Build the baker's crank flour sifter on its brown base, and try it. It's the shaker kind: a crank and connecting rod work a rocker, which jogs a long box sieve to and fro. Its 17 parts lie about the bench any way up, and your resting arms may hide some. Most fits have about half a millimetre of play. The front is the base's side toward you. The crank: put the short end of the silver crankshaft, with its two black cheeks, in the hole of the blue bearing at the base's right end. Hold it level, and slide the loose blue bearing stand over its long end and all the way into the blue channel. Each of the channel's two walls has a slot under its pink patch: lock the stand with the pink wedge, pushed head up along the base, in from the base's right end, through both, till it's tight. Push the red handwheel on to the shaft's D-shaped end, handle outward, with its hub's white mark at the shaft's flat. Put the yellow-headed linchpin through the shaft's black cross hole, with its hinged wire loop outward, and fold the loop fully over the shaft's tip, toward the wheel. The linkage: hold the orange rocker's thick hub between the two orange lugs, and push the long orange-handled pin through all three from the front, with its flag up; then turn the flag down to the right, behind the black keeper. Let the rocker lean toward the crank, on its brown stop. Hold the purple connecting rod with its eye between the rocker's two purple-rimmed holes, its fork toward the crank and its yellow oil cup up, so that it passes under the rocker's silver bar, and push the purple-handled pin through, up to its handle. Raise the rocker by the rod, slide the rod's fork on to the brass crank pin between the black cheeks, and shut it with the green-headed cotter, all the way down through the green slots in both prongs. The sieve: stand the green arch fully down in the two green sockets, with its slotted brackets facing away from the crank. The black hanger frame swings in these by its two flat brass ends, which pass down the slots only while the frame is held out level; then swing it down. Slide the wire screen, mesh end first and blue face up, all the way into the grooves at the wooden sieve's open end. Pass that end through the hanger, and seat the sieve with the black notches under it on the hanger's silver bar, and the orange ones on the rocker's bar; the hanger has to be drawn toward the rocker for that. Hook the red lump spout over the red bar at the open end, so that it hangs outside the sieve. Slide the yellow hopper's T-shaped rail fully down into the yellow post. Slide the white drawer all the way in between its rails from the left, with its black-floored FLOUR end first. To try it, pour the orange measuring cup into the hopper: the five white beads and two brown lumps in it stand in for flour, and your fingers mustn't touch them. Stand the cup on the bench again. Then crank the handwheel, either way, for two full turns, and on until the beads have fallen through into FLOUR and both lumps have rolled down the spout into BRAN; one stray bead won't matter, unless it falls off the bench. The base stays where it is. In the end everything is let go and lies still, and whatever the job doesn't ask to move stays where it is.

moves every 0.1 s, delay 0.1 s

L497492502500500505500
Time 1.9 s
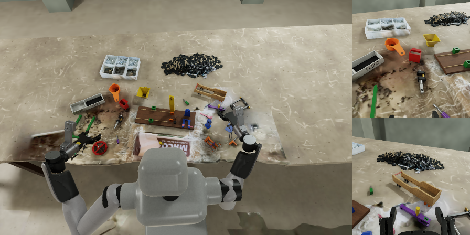C561 R567753406469526591594496533071e564782284 L384757366527558577595497469071e393759251

L494483504501499509500
L491477510502499518500
L489477516503499524500e476473503
L491477521503501527500e474469504
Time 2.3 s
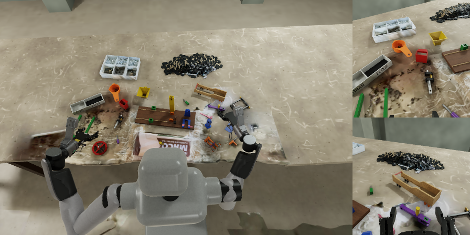C561 R567753406469526591594496533071e564782284 L381751369514561578595515471071e389755252

L492481520502503529500
L495481521503504530500
L496481521503505529500
L499483521502506528489
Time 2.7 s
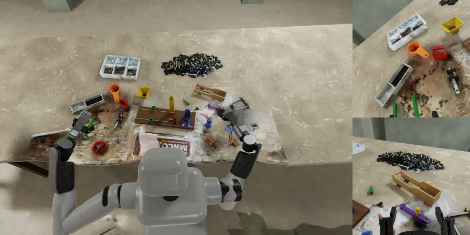C561 R567753406469526591594496533071e564782284 L376742378491559580579553470071e380743254

L499484521503507529489
L503486521503509528492
L504488520502510527500
L505489519502511527500
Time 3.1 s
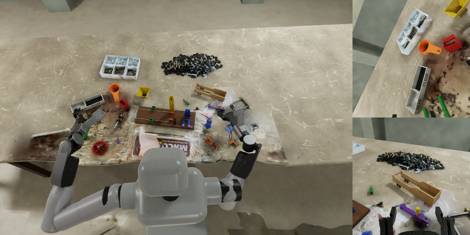C561 R567753406469526591594496533071e564782284 L375734387477549584548581466060e375734257

L506490519501512527500
L508493518501514526500
L509493518501515525500
L509496516500515524500
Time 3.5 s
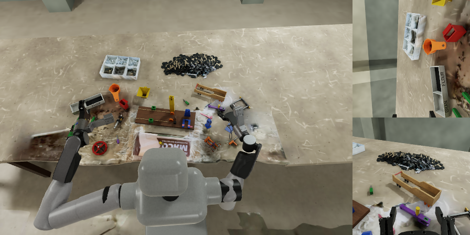C561 R567753406469526591594496533071e564782284 L378729395477537590506593463060e372727260

L511496516500516524500
L513499514499517523500
L513501513498517522500
L514504512497518521500
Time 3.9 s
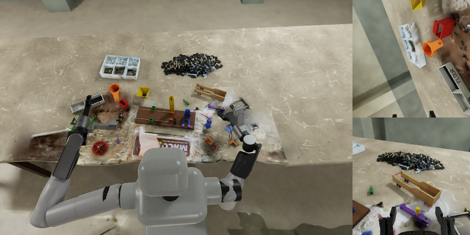C561 R567753406469526591594496533071e564782284 L383727401487532594465587466060e371723262

L515506511496519521500
L515508509494519521500
L515510508494520520500
L515512506493520519500
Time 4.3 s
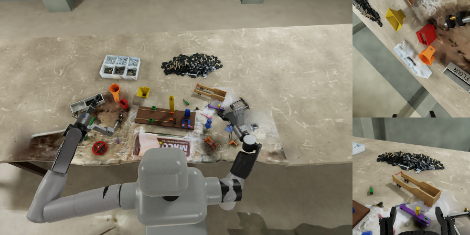C561 R567753406469526591594496533071e564782284 L390730405504538592432569475060e369718266

L514515504491519519500
L514517502490520518500
L514519501489520518500
L512522498487519517488
